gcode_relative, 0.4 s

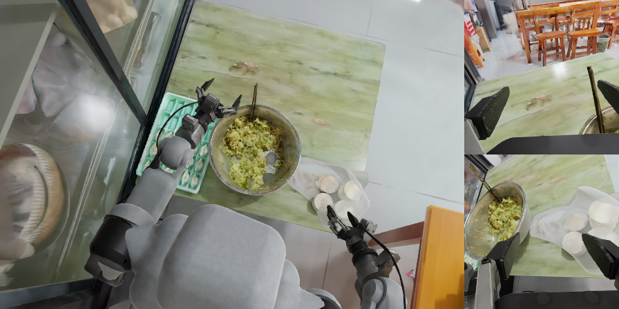R 308 -255 224, 64 46 -62, 19 -87 -45, 79. L 539 208 238, 95 -14 -28, -15 -99 -1, 100. Camera 45 3 1438, 24 8 -97, 39 -92 2

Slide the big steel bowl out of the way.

T1 G91 G1 X-6.4 Y63.9 Z-20.3 A9.7 B15.9 C-7.7 S58.0
